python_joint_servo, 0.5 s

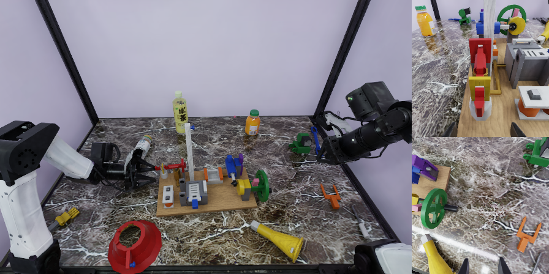R joints 14 62 68 -68 -6 -1, 237 -330 222, 42 21 -88, 27 -96 -10, 27. L joints -9 111 40 30 69 41, 321 190 57, 12 -96 -23, -99 -12 0, 51. Camera -171 -6 653, 76 1 -65, 0 -100 -1
right.servo_j([0.250, 1.089, 1.190, -1.192, -0.101, -0.026])
right.gripper.move(0.027)
left.servo_j([-0.150, 1.945, 0.693, 0.515, 1.205, 0.724])
left.gripper.move(0.051)

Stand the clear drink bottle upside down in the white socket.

right.gripper.move(0.026)
left.servo_j([-0.149, 1.608, 0.873, -0.018, 1.086, 0.666])
left.gripper.move(0.076)
